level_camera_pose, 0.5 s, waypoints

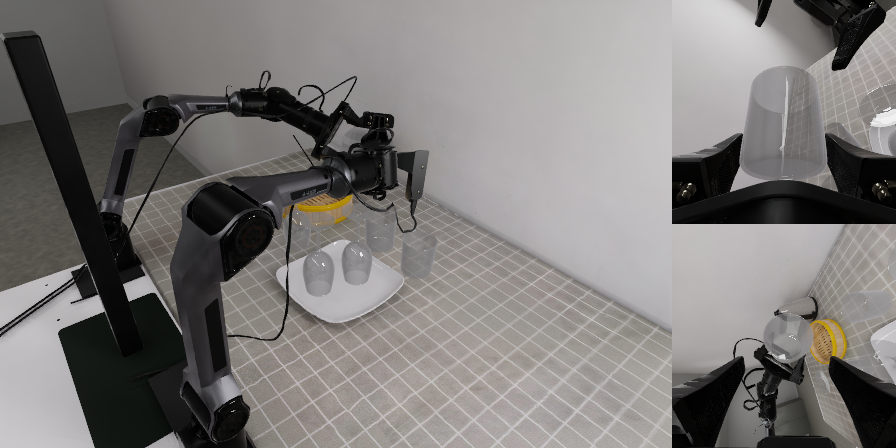R 77 358 815, 5 29 95, -10 95 -29, 98. L 50 391 930, 86 26 -44, -48 69 -54, 76. Camera 684, 0 54 84, 100 -1 0
R519589454505529595490595471098 L513598483586526456452569446076

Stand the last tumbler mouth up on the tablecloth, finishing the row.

R521595471505530595489595470099 L513597483586526456452569447071
